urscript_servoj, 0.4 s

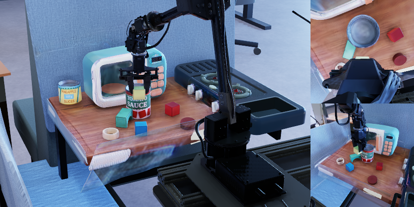R joints 12 13 13 0 62 30, 331 71 105, 2 1 -100, -30 -95 -1, 31. Camera -889 554 638, 84 -36 -40, -40 -92 0
servoj([0.2085, 0.2246, 0.2252, -0.0037, 1.0737, 0.5149])
rq_move(114)

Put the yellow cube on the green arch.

servoj([0.2732, 0.3294, 0.1312, -0.0029, 1.0629, 0.7419])
rq_move(174)
